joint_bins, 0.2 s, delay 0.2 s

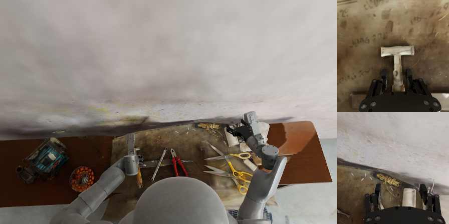R joints -1 9 25 -116 -26 52 62, 466 -319 293, 78 24 -57, 29 -96 -1, 69. L joints -21 35 59 -88 -91 27 55, 400 189 20, 37 5 -93, 11 -99 -1, 35. Camera 61 15 1352, 42 -2 -91, -4 -100 0

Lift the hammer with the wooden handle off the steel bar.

128 128 128 128 128 128 128 255 128 128 128 128 128 128 128 0
